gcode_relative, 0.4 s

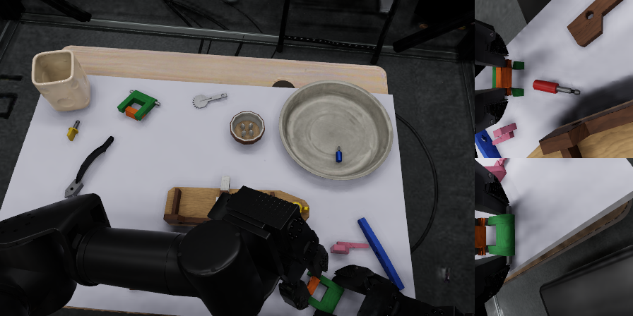R 220 -135 32, 24 44 -87, -88 48 0, 55. L 236 -102 62, -23 -40 -89, 88 -48 -1, 30. Camera 155 21 759, 41 3 -91, 7 -100 0

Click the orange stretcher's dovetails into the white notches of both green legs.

T1 G91 G1 X0.0 Y0.0 Z0.0 A0.0 B0.0 C0.0 S13.1
T2 G91 G1 X0.0 Y0.7 Z-4.1 A0.0 B0.0 C0.0 S0.0
